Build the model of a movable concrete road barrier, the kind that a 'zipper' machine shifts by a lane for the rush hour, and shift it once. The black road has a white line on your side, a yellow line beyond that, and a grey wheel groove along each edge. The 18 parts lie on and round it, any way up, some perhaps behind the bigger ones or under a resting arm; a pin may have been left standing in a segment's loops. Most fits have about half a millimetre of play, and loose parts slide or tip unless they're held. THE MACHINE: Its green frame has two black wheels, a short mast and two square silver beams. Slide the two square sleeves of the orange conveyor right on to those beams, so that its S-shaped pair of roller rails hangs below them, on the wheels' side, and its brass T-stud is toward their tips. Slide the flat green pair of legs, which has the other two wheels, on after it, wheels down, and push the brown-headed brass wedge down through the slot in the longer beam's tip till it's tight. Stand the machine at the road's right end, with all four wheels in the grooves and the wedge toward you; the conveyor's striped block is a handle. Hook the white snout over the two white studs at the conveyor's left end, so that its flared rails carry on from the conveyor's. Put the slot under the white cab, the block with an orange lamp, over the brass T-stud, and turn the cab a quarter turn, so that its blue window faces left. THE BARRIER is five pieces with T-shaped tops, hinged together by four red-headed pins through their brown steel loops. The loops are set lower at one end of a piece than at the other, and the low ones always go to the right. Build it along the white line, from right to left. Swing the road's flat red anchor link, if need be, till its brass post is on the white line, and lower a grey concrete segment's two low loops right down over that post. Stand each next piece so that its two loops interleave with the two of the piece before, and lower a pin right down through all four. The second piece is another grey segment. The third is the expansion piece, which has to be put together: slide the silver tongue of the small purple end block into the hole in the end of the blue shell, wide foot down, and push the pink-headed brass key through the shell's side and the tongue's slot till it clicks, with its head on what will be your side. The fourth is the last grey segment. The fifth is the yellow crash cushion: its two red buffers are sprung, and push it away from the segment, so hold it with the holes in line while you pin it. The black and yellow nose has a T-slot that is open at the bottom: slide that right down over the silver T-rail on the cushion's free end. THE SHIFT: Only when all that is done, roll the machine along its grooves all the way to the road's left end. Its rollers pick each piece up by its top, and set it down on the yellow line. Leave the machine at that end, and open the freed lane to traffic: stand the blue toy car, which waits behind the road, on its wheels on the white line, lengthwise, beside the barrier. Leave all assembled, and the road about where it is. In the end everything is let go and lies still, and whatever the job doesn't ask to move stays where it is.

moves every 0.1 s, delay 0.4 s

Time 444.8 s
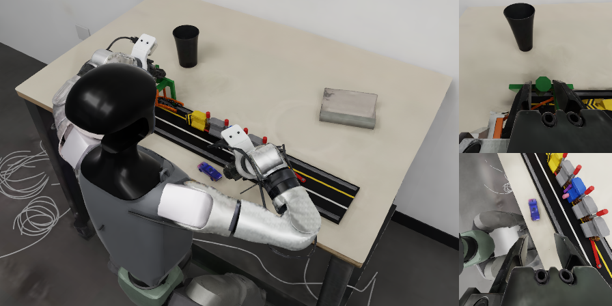C547 R500712429467580550580496559041e532674370 L451705518542564564584499446035e410677451

R493519518491496492500 L498490498
R490517524491494490500 L495484494
R485517529490492490500 L494480491
R496514517493497492500e484487529 L489478485499502498500
R503508507496500495500 L481478481498503499500
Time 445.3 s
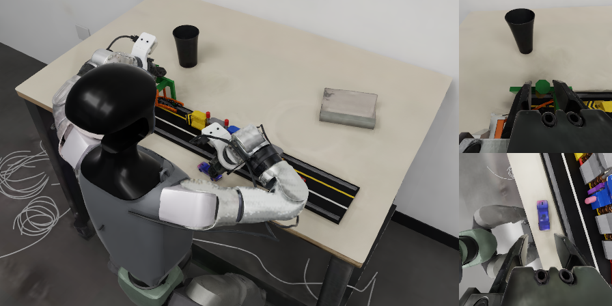C547 R494720436470589535575499566041e528676388 L451703518542563565584500446035e408676451

R502503500 L486484485498503499500
L486492483499506499500
R498499500 L478499480500508499500
R498499500 L471496479502508499500
L478490479503509496500
